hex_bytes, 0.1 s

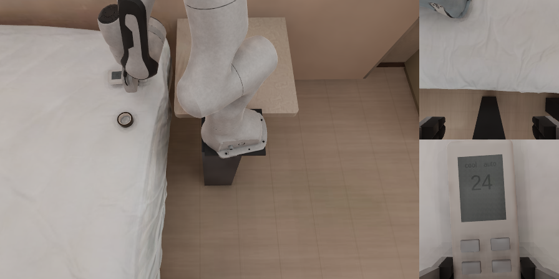R -262 843 577, 1 100 1, -2 -1 100, 52. L -268 574 -297, 2 100 0, -4 0 100, 78. Camera 936, 0 93 36, 100 0 0

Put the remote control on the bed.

800800800800800800647800800800800800800000
